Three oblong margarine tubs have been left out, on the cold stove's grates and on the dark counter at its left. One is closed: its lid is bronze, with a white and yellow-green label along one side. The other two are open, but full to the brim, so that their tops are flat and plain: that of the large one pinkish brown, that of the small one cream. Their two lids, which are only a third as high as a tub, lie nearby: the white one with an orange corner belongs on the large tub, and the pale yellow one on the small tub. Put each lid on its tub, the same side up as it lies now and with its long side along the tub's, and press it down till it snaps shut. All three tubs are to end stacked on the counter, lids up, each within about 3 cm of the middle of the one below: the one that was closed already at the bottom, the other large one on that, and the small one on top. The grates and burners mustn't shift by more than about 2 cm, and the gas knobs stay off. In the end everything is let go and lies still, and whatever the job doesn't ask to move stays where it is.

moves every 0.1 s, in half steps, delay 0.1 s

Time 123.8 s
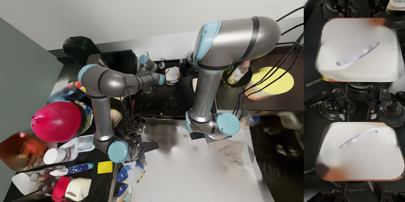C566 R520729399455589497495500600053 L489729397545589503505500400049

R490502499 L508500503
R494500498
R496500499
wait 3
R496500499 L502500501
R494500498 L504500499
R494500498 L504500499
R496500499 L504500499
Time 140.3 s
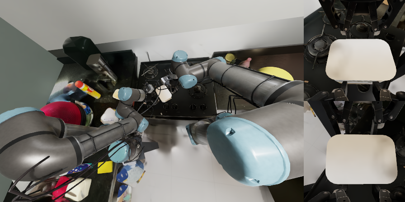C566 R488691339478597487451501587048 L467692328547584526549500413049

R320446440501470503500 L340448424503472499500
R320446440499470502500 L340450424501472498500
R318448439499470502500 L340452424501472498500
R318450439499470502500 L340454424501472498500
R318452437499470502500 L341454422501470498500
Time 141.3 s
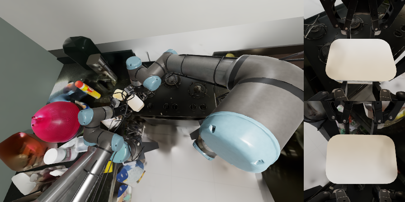C566 R435678322483597481427500568048 L418679305537584539573500432049

R317462435499470502500 L345462423503472499500
R317466435500470500500 L344464425503470499500
R317470435500470500500 L344468425503470499500
R319478436500470500500 L346476426503470499500
R321486436500472500500 L348482427503472499500
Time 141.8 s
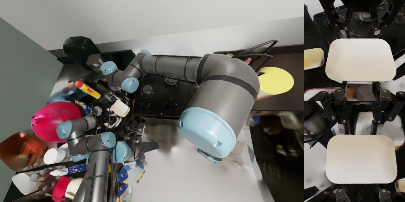C566 R408673313486597479417501557048 L394674294530584545583500444049

R334500441499474502500 L358496433503474499500
R346512443499476502500 L369510438503476499500
R380532455499480502500 L400530452503482499500
R408550465499484502500 L425548465501486498500
R440554477499490502500 L453554477503492499500
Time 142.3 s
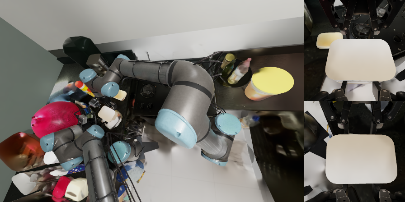C566 R388676306489597477412501547048 L376677285525584548589500454049

R463554485499494502500 L474554489
R478540490 L487542493
R487526493 L495528496
R493514495 L501516498
R496506494 L502508501
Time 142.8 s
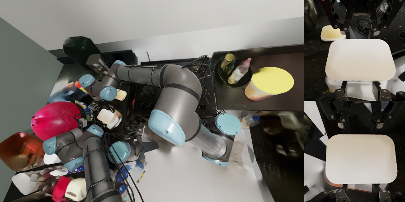C566 R384682305489597477411500545048 L373683284524584549589500455049

R498502495
R498502495
R498502495
R498502495
R502500505 L499500491
R506500513 L493500483
R510494519 L492494476
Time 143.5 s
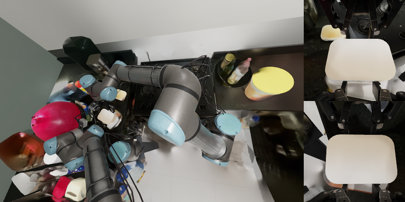C566 R384682305488597477411500545048 L373683284525584549589500455049

R512488526 L489488473
R512462526 L490462480
R510438520 L494440487
R522410544 L513414522495498502500
R535392570 L532396552492498504500
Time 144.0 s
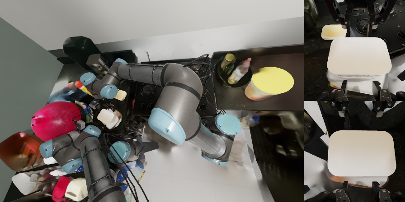C566 R387677309489597476411501545048 L373677282525584548589500455049

R549406613499496502500 L548412598487496508500
R557428650 L559432633481496510500
R551464678 L553470661479494512500
R543494696499494502500 L544498679479494512500
R522528701 L525530685479494512500
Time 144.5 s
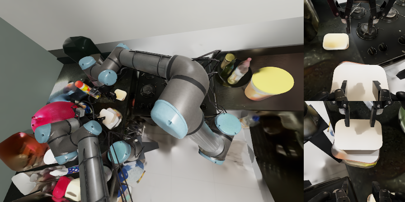C566 R393668327489596476410500544048 L379669298521589541590499456049

R507556702498494499500 L509554688477494511500
R486582695 L489580679479494512500
R472602685500496500500 L474602669479496512500
R461626662500496500500 L464626649481496510500
R455644643 L456644631484496509500
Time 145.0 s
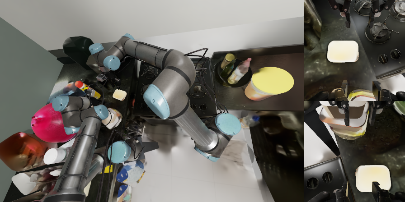C566 R392679356489596475409501541048 L378679325514594531591500459049

R460650611 L458650600487498506500
R466650583 L464650572490498505500
R476632555 L475632546493498502500
R485612537 L482612527
R492578523 L489578513
